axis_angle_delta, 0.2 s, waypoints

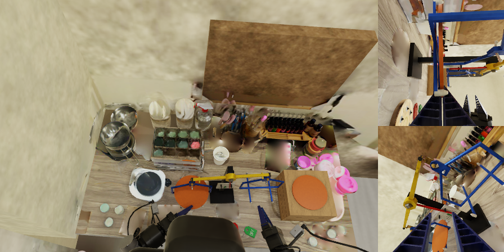R 283 -268 226, 96 28 -11, 5 -50 -87, 36. L 299 -4 98, 71 -70 0, 0 0 100, 4. Camera 31 14 1301, 48 1 -88, 7 -100 2

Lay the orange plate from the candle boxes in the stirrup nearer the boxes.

right rotation: 0.85 0.48 0.23 0.1; gripper: 3.6
left position: 0.1 0.1 -0.6; rotation: -0.23 -0.97 0.08 0.2; gripper: 0.0
